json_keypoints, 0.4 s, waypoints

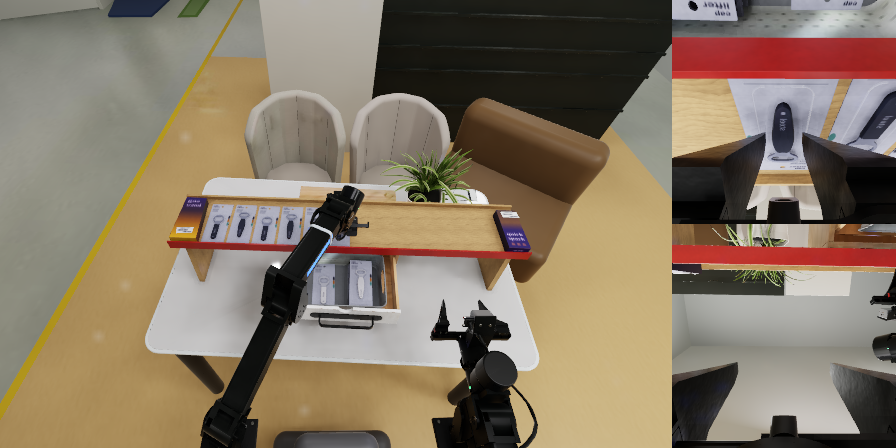R 245 -271 351, 100 -3 -3, 3 100 -2, 84. L 559 7 245, 50 -1 -86, 4 100 1, 31. Camera -116 57 1095, 63 -4 -77, -2 -100 3
{"right": {"points": [124.9, -268.1, 355.1, 243.4, -323.3, 352.3, 246.2, -219.6, 350.7]}, "left": {"points": [499.0, 8.9, 348.7, 560.3, 32.8, 245.1, 558.4, -18.4, 244.8]}}

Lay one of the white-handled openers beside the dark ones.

{"right": {"points": [168.0, -222.7, 371.5, 281.4, -272.7, 337.0, 284.0, -180.0, 335.9]}, "left": {"points": [472.2, 25.7, 382.5, 534.3, 50.0, 279.4, 531.8, -2.1, 278.9]}}
